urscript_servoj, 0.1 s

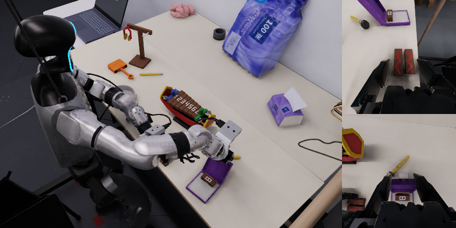R joints -69 -70 65 37 68 44 31, 388 -294 90, 53 19 -83, 32 -95 -1, 47. L joints -45 4 -58 6 -31 45 -9, 235 -162 13, 19 -78 -60, -97 -24 0, 60. Camera -8 -657 851, 32 58 -75, 88 -48 0
servoj([-1.2085, -1.2184, 1.1402, 0.6372, 1.1919, 0.7701, 0.5416]) # right
rq_move(109) # right
servoj([-0.7883, 0.0764, -1.0122, 0.1093, -0.5383, 0.7825, -0.1582]) # left
rq_move(69) # left

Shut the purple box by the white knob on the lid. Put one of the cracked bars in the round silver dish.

servoj([-1.2047, -1.2111, 1.1436, 0.6446, 1.1852, 0.7568, 0.5402]) # right
rq_move(119) # right
servoj([-0.7874, 0.0716, -1.0210, 0.1378, -0.5307, 0.7567, -0.1690]) # left
rq_move(77) # left
